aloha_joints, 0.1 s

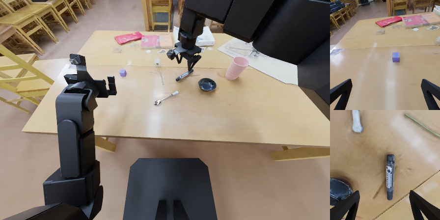R joints -85 6 87 -44 -7 89 13, 667 -71 99, -1 -1 -100, 79 61 -1, 71. L joints 1 -13 6 125 5 0 -56, 535 284 144, 94 10 -33, 6 -99 -15, 99. Torso joints 120. Base. Camera 219 25 437, 50 0 -87, 0 -100 -1
[0.022, -0.228, 0.103, 2.179, 0.094, 0.004, -0.982, 0.99, -1.483, 0.110, 1.515, -0.772, -0.126, 1.551, 0.220, 0.71, 0.120, 0.000, 0.000, 0.000]

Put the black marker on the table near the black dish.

[0.022, -0.228, 0.103, 2.179, 0.093, 0.004, -0.982, 0.99, -1.483, 0.110, 1.515, -0.772, -0.126, 1.551, 0.220, 0.70, 0.120, 0.008, 0.002, 0.000]
